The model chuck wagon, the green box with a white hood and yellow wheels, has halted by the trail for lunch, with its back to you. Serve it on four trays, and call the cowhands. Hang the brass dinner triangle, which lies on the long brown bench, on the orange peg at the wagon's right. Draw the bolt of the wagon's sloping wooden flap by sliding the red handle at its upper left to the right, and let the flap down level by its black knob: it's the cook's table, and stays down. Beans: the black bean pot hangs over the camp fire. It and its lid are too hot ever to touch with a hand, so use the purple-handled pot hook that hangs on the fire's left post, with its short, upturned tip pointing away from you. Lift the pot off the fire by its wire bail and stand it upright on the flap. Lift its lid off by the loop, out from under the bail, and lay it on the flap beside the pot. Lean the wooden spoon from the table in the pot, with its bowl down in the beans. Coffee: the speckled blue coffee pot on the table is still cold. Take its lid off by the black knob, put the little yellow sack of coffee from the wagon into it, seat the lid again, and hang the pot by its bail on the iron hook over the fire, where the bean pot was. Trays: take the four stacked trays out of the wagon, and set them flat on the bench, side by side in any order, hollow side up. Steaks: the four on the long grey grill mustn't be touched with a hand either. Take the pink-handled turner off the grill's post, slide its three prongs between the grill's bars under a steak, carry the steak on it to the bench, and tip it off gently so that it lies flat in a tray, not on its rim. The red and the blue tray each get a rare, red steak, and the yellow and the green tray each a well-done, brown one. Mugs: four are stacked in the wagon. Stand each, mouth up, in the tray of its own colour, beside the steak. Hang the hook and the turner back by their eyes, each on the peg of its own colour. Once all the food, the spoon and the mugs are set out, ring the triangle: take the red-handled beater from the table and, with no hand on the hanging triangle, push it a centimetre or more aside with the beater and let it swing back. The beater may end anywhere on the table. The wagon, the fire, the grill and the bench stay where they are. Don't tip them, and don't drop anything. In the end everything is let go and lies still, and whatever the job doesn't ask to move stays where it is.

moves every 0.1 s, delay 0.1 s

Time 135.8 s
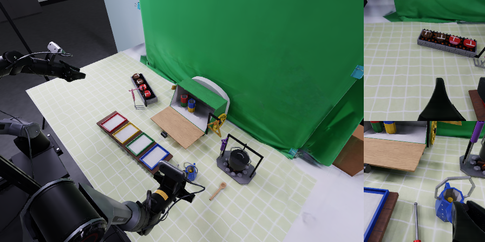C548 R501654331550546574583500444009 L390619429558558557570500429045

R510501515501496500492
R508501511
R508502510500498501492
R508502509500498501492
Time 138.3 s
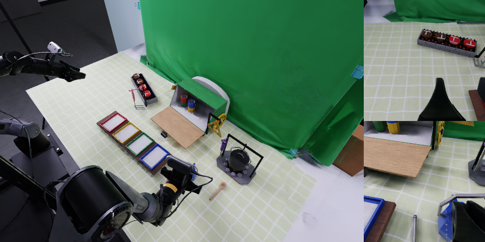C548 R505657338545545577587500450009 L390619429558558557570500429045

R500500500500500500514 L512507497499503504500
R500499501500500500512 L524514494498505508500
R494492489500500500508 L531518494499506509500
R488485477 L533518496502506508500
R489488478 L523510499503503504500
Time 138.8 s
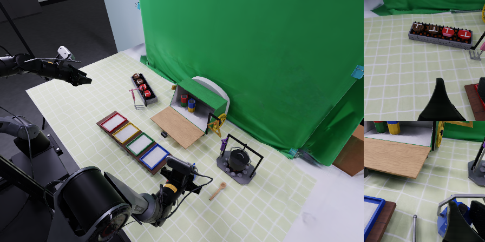C548 R505655337545545577587499450020 L398624427556565551565504424045

R488485476496502499500 L522509499504503502500
R489478474494504497500 L525511498504504502500
R490480475494505498500 L523510498503504502500
R491479475494507499500 L524514496503505501500
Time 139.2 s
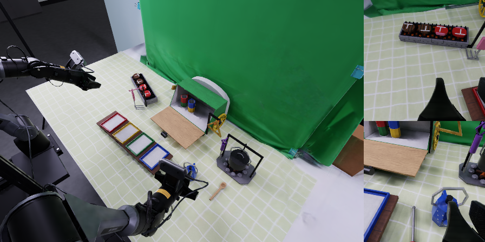C548 R502648330548545575586495448020 L406629426556566550561509421045

R491476474494508499500 L527515495503506500500
R493481478495507499500 L523512495502505499500
R492480477496507501500 L524514494501505498500
R492475476497507502500 L527516493500506498500
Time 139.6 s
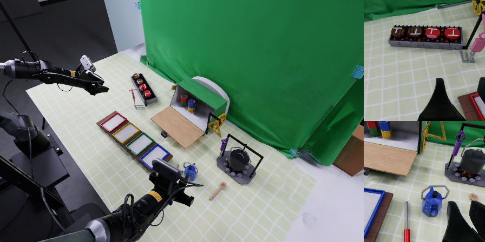C548 R500640322555548569581490442020 L413633425557566549557511418045

R493478480498506502500 L524514493500505498500
R493477481499506504500 L524514493499506497500
R492477482500506505500 L524513493498506496500
R493476482500506506500 L524512493498506496500
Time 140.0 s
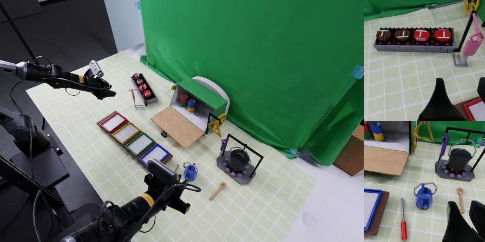C548 R498632315559550563576491436020 L421638423561566545552509415045

R494485488500504505500 L517507494499504497500
R495488489500503505500 L515504495498504497500
R496488490501503505500 L515503496498504497500
R496487490501503504500 L516502496497504496500
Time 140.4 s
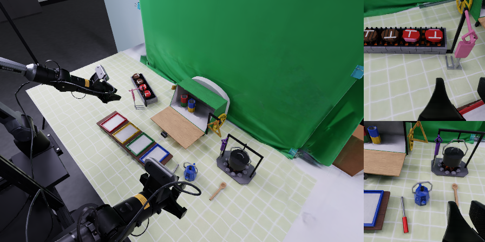C548 R497627311559554560574494433020 L425642422563566541550506413045

R496488492501503504500 L515501496497504496500
R496490493500502503500 L513500496498504497500
R497491494500502503500 L512500496498504497500
R497491494501502503500 L511500497498504497500
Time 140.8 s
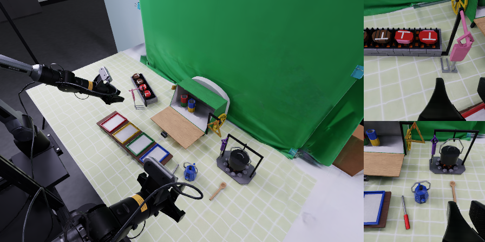C548 R496623309559556558572497430020 L429644421565566538548503412045

R497491494501502503500 L511500497498503497500
R497492495501502502500 L509499498498503498500
R497494497 L507498498
R498496499 L505497499
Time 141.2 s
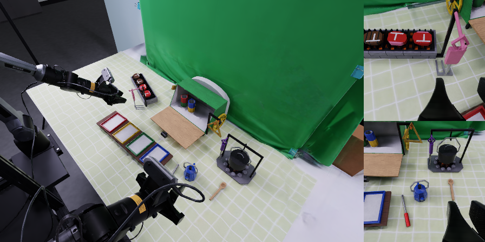C548 R496621307559558557570499429020 L431645420567566534545501411045

R498497500 L504497499
R498497500 L503498499
R498497500 L503498499
R498497500 L502498500
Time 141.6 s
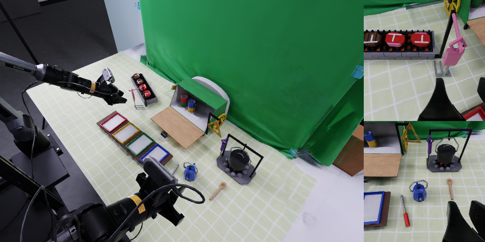C548 R496621307559558556569499428020 L432645420568565533544500410045

R499498500 L501498500
hold
hold
hold
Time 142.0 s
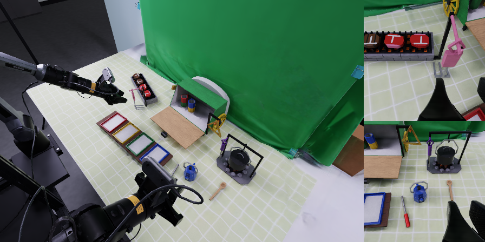C548 R495620306560556557569500428020 L432645420568565533544500410045

hold
hold
L510502506
L517504511501499500500
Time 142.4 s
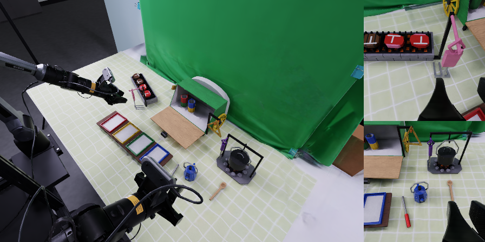C548 R495620307559556557570500428020 L433645420568565533544499410045

L520505513
L516505511
L513506507
L511506504
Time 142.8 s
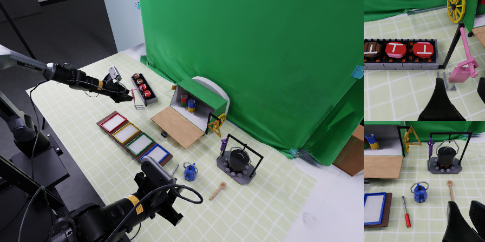C548 R495620307559556558570500428020 L438646425568565535545500411045

L510506503
L510505502
L508504500
L505502498
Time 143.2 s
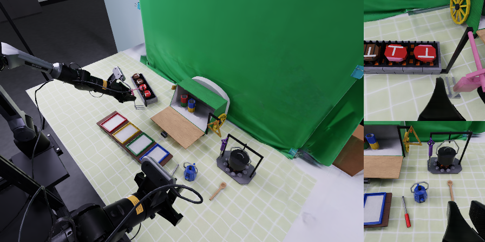C548 R495620307559556558570500428020 L441648427567565535546500411045

L503501497
L503501497
L502501497
L502501497500501500484
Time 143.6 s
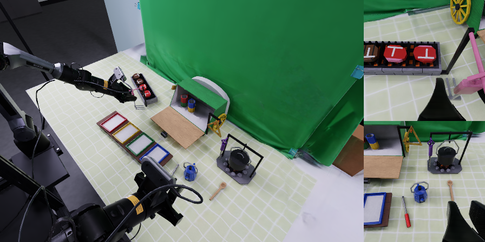C548 R495620307559556558570500428020 L441648427567565535546500411045

L502500498500501500484
L501501498500500500492
hold
hold
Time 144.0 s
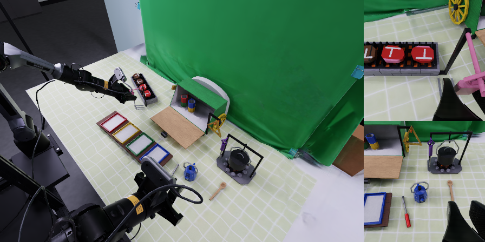C548 R495620307559556558570500428020 L442648426568565535545500411029

hold
L499500500500500500471
L499501500500500500471
L499501500500500500479
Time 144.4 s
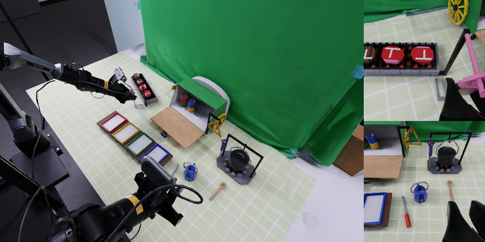C548 R495620307559556557570500428020 L442648426568565535545500411023

L499501500500500500479
L499501500500500500479
L499496500
L498492500
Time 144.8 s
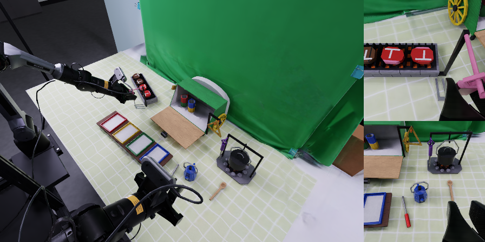C548 R495620307559556557570500428020 L442648426568564535545500411023

L498493500
L498493501
L499494502
L499494502
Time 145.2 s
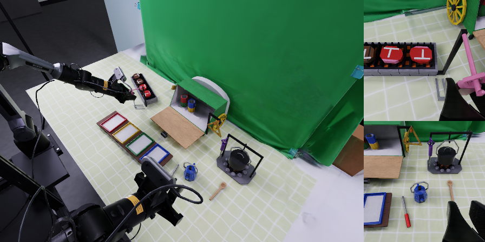C548 R495620307559556557570500428020 L442647425568565534545499411023

L499494503
L499494503
L500495503
L500496502
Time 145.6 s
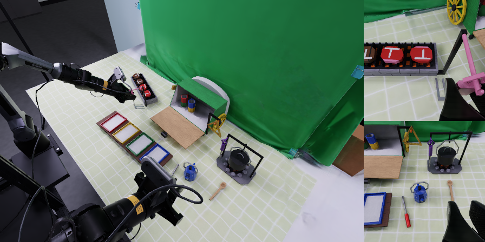C548 R495620307559556557570500428020 L442647426568565534545500411023

L500497501
hold
hold
hold
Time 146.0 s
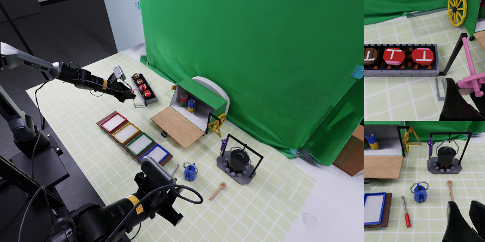C548 R495620307559556557570500428020 L442646426568565535545501411022

hold
L500501499
L500501498
L499501499
L497501499
L495501497
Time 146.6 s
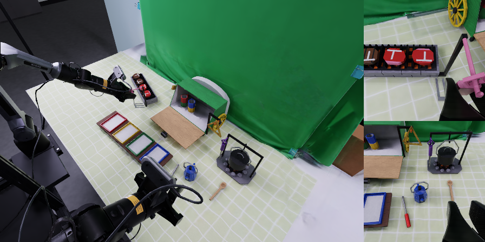C548 R495620307559556557570500428020 L442646426568564535546500411022

L493502496
L491504495
L491505495
L490505495
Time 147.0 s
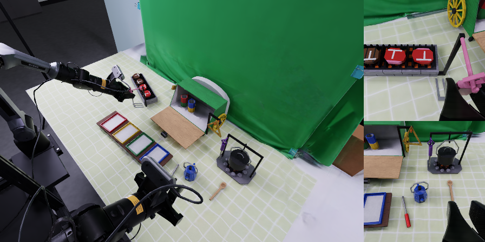C548 R495620307559556557570500428020 L440645425568564535545501411022

L490505495
L487504493
L485504491
L480500493
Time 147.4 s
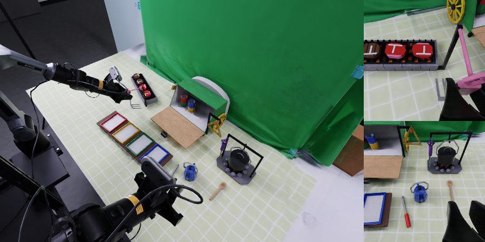C548 R495620307559556557570500428020 L437645424568565535545501411022

L476496497499499499490
L476496512500498497490
L478498525500498495490
L479500533501498494490
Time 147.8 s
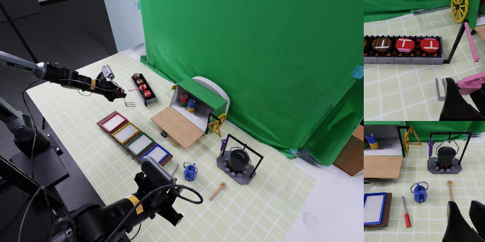C548 R495620307559556557570500428020 L430643426568562538547502412022

L486502521500499495490
L487505521499500496490
L486507525500500496490
L483506532500500495490
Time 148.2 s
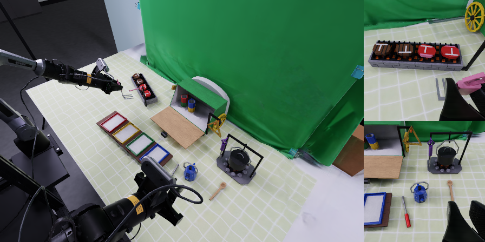C548 R495620307559556557570500428020 L425641436571557541550500413022

L489504524500501495490
L490501525501502495490
L489501528502503494490
L486500535502503493490
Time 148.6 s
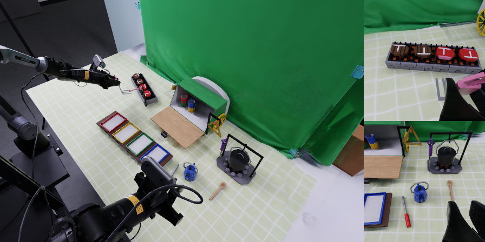C548 R495620307559556557570500428020 L420641446574553543551498414022

L489501525501502495490
L489501524502503495490
L488501527502504494490
L487501530503505493490
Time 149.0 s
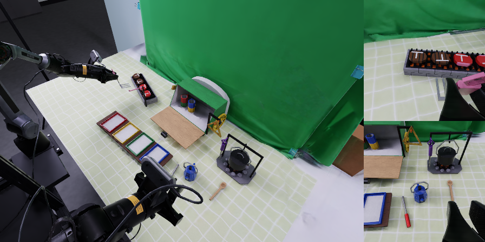C548 R495620307559556557570500428020 L416641457577547543550497414022

L489502524502504494490
L494504520502505495490
L497505517502505496490
L499505515502505496490
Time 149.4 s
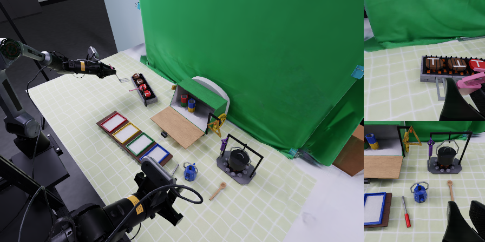C548 R495620307559556557570500428020 L412640467581540543548497412022

L499505512501504497490
L499505507500503498490
L502507503
L505508501
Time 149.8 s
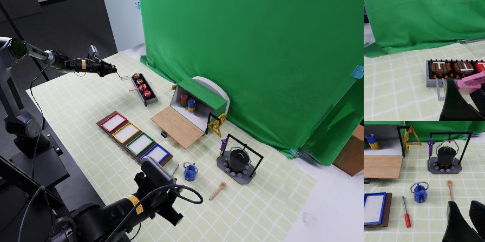C548 R495620307559556557570500428020 L412641471583538541545498411022

L506509502
L507509502
L508509502
L507508501
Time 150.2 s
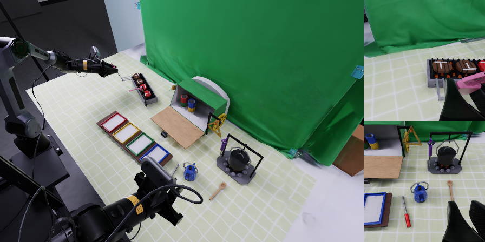C548 R495620307559556557570500428020 L413643472583538540544498410022

L505506501
L503505500
L502505500
L502505499
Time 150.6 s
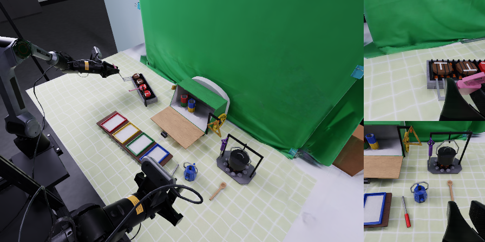C548 R495620307559556557570500428020 L414643472584537540544498410022

L502505499
L502503499
L501502499
hold
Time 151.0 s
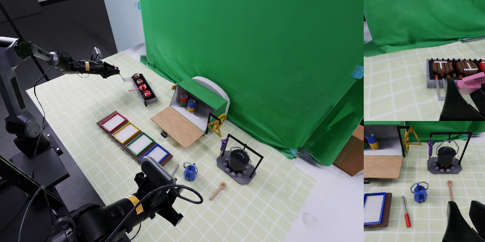C548 R495620307559556557570500428020 L414644473583538540544497410022

hold
hold
hold
L501501500
L501502500501500500490
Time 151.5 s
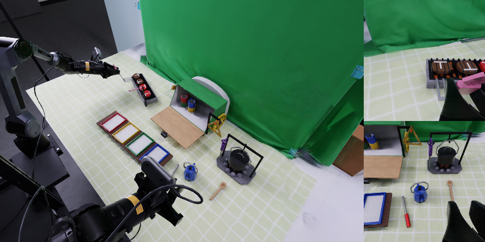C548 R495620307559556557570500428020 L414644472584537540544497410022

L501503501
L502503501
L503503501
L505501502
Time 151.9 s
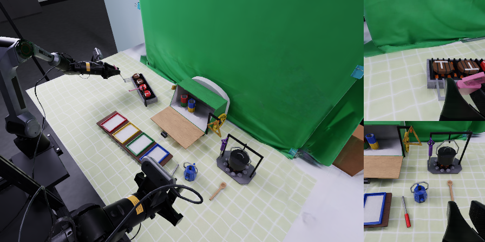C548 R495620307559556557570500428020 L415645473584537540544498410022

L507500503
L507499505
L507500506
L507501506
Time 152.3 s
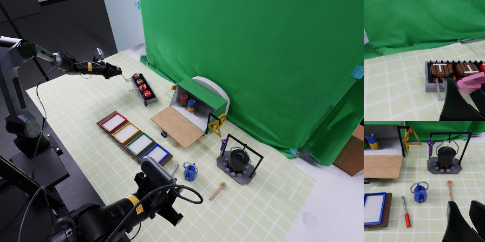C548 R495620307559556557570500428020 L417645473584536539543498410022

L506501506
L506501506500499500490
L506501506
L506501506
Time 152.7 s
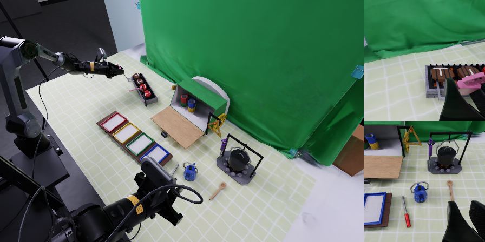C548 R495620307559556557570500428020 L420645474585536539543498410022

L506501506
L506501506
L506501506
L506501506499498500490
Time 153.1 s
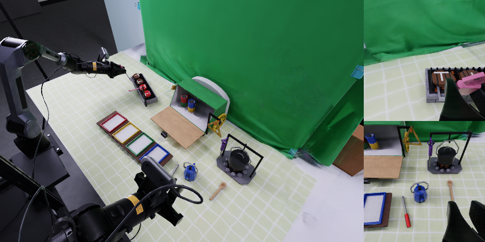C548 R495620307559556557570500428020 L422645476585535539542499409022

L507501506
L506501506
L502499505500498499490
L498498503501498498490
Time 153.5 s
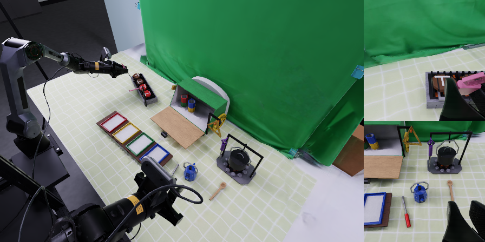C548 R495620307559556557570500428020 L424645477585535540543499410022

L497495502501499498490
L496493500501500497490
L496494499
L496493499501499497490
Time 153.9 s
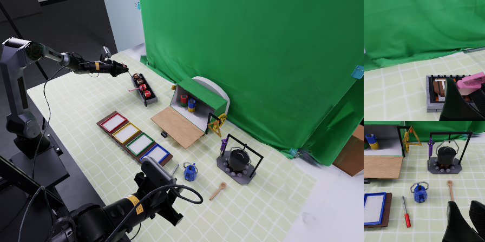C548 R495620307559556557570500428020 L425644477586532540543498410022

L495492499502499497490
L494491499502499497490
L495492499
L495494500
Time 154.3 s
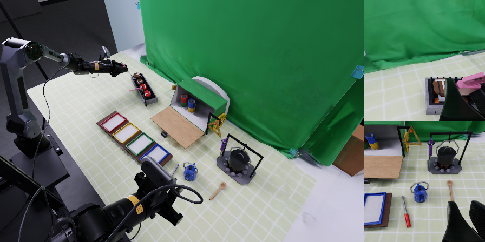C548 R495620307559556557570500428020 L425643477586529541543498410022

L496495500
L496495500
L496495500
L497496500
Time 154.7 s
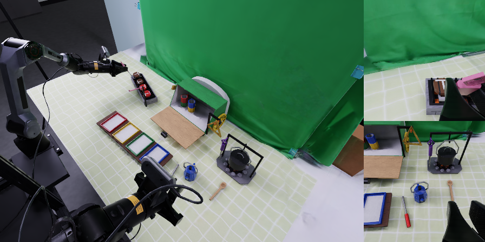C548 R495620307559556557570500428020 L424642477587528541544498410022

L498498500
hold
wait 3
L487496493
L474493486
